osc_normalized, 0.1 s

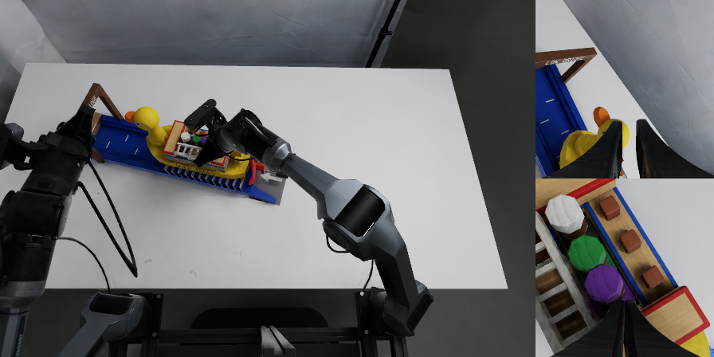R 383 112 134, 34 35 -87, 72 -70 0, 0. L 302 320 350, 87 16 -46, 46 -59 67, 10. Camera -6 2 851, 38 -2 -92, -1 -100 2

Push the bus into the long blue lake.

[-0.003, -0.008, 0.021, 0.011, -0.003, 0.003, 0.99, 0.070, -0.052, -0.042, -0.010, 0.056, 0.012, 0.76]
